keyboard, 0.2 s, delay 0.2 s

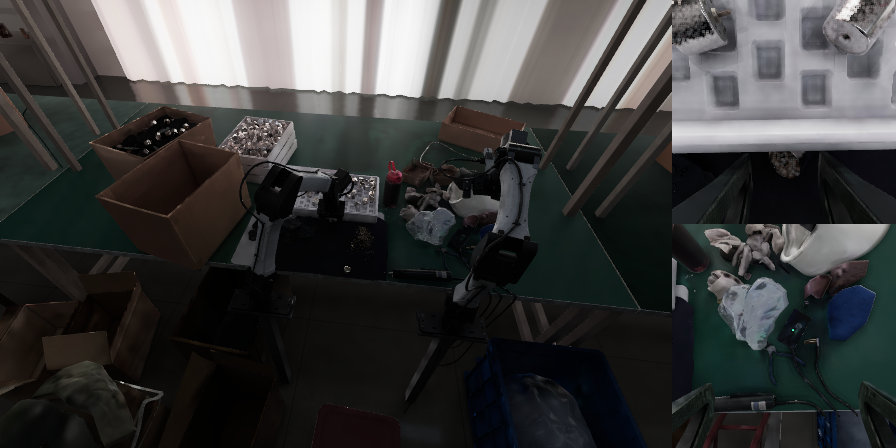R 443 613 715, 6 88 48, 99 0 -13, 98. L -13 881 887, 2 96 29, 99 2 -12, 46. Camera 918, 0 72 70, 100 0 0

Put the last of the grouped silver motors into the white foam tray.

L> f9 w1
